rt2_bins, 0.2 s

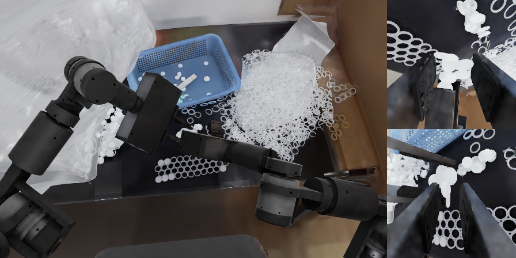R 414 -41 76, 52 45 -73, -2 -85 -53, 16. L 440 -18 67, -10 -59 -80, 84 -48 25, 30. Camera 66 -6 868, 43 -4 -90, -10 -100 0

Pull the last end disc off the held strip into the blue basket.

0 128 128 128 129 129 127 214 128 128 128 128 128 128 255
